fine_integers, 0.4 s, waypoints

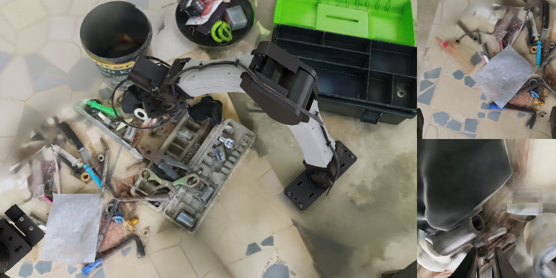R 408 -85 21, 30 14 -94, -31 -92 -23, 14. L 276 320 320, 46 0 -89, 3 -100 2, 98. Camera -3 106 1023, 24 -22 -94, -67 -74 0
40830,-8460,2113,-28758,5158,-4139,1378,27647,32040,31997,30443,547,7387,9820

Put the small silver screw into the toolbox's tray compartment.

41134,-8305,1783,-28756,5165,-4189,1406,27646,32039,32008,30442,548,7392,9820
